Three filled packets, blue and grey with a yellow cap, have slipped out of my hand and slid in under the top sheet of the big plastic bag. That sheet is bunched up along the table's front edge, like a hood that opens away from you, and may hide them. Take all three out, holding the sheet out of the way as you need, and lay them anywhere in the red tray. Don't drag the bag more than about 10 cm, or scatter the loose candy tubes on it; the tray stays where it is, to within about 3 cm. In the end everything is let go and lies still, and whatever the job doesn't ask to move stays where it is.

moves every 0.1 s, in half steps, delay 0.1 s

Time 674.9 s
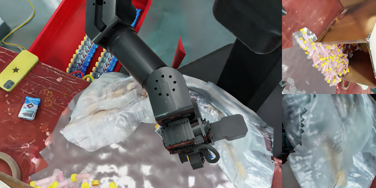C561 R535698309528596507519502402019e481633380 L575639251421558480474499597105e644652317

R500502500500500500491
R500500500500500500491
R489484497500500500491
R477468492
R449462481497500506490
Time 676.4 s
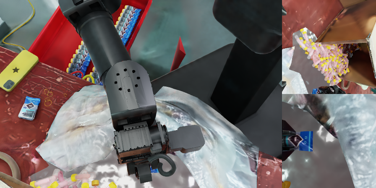C561 R497678296501600502521502402019e473614377 L575639251421558480474499597105e644652317

R496382493
R497408494e486434497
R496434496e489438497
R490466499
R493486499
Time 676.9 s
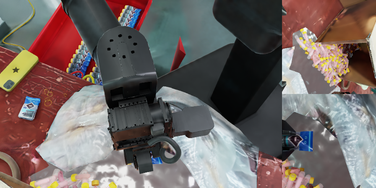C561 R496659295501600500521500402019e470603377 L575639251421558480474499597105e644652317

hold
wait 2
R488498519
R475498537500504500490
R455500567500508500490
R442500589500510500490e450480590
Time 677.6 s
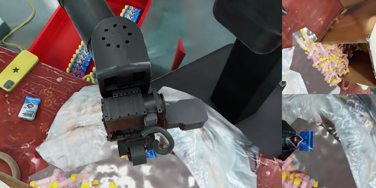C561 R492659302500600500519500402019e466601385 L575639251421558480474499597105e644652317

R427500610500512500490e447476613
R419498622500512503490
R416498628501514501490
R419500628500514500490
R418502626500514500490
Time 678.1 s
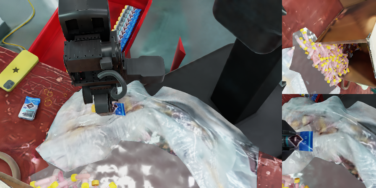C561 R472659331500600500507500400019e457598414 L575639251421558480474499597105e644652317

R421506626500514500490
R421516626500514500490
R421526626500514500490
R422540625500516500490
R425550622501516499490
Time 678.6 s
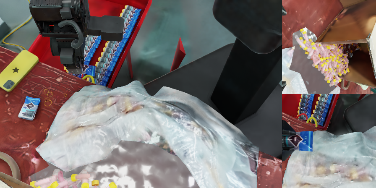C561 R452663362500600499496499400019e460597445 L575639251421558480474499597105e644652317

R426566620503516500490
R426576615503516500490
R434588612501516499490
R437596606501516499490
R441602604504516498490
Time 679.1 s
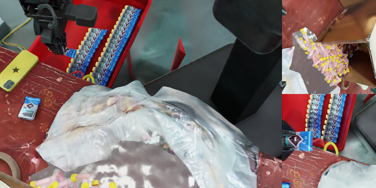C561 R434682388499600498484498401019e466599460 L575639251421558480474499597105e644652317

R443606603504516498490
R444608602504514498490
R444608602504514498490
R447610596503514497490e494546477
R447614596504514498490e491558463
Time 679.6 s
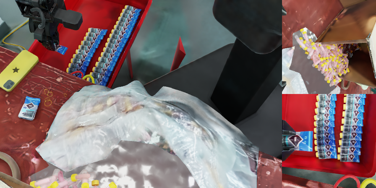C561 R419708412500600499473499404019e467606458 L575639251421558480474499597105e644652317

R462624574503512500490
R476628554504508498490
R494610530
R500588517
R502564510
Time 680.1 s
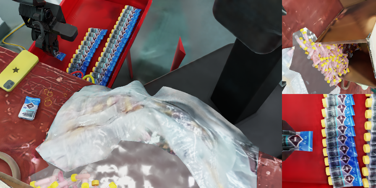C561 R413735422500600500467500406019e465620445 L575639251421558480474499597105e644652317

R503550506
R502528507
R502510504
hold
hold
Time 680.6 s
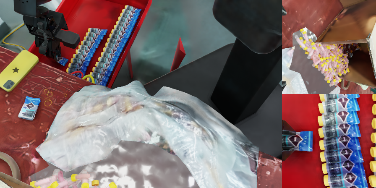C561 R413741422500600501467501406019e465627437 L575639251421558480474499597105e644652317

hold
R501500501500500500538
R501500501500500500538
R501498501500500500530
R499498501500500500510
